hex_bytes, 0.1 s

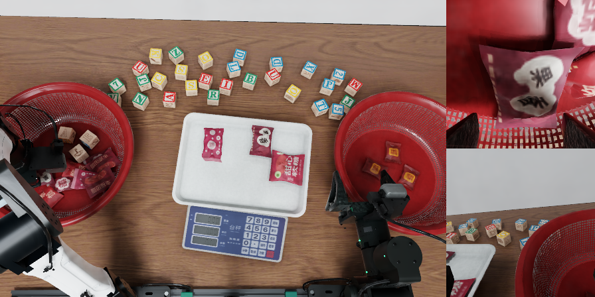R 305 727 215, -6 7 100, 99 9 6, 100. L -427 876 253, -17 98 -4, 32 2 -95, 60. Camera 913, 4 94 35, 100 -4 0

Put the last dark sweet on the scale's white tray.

80080080080080080000080980282A7FC811802634
